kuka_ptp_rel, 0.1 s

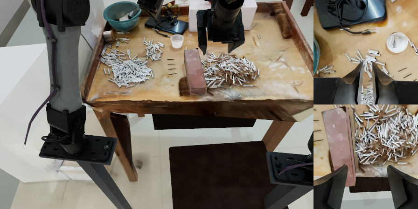R joints 43 101 82 -48 17 33, 306 -65 125, 48 5 -87, 12 -99 1, 69. L joints -18 118 102 -36 5 12, 489 145 124, 54 -27 -79, -51 -86 -5, 15. Camera -253 2 559, 60 15 -79, 14 -99 -8

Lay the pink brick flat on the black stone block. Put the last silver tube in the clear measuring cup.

R: PTP_REL {A1 0.06, A2 0.04, A3 0.05, A4 -0.03, A5 0.02, A6 -0.01}
R: GRIP(70.1)
L: GRIP(16.5)
